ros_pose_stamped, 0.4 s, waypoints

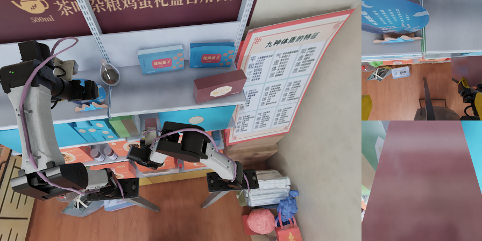R 238 94 207, 82 4 -56, 5 -100 0, 56. L 274 298 556, 44 0 -90, 4 -100 2, 94. Camera -141 -37 1093, 47 -2 -88, -7 -100 -2
right_pose: {position: {x: 0.2379, y: 0.0943, z: 0.2071}, orientation: {x: -0.884, y: -0.022, z: -0.466, w: 0.014}}
right_gripper: {position: 0.0556}
left_pose: {position: {x: 0.2740, y: 0.2985, z: 0.5559}, orientation: {x: 0.973, y: 0.020, z: 0.228, w: 0.004}}
left_gripper: {position: 0.0941}

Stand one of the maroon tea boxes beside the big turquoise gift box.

right_pose: {position: {x: 0.2827, y: 0.0931, z: 0.2035}, orientation: {x: -0.887, y: -0.024, z: -0.461, w: 0.013}}
right_gripper: {position: 0.0144}
left_pose: {position: {x: 0.2740, y: 0.2984, z: 0.5561}, orientation: {x: 0.973, y: 0.019, z: 0.229, w: 0.004}}
left_gripper: {position: 0.0944}
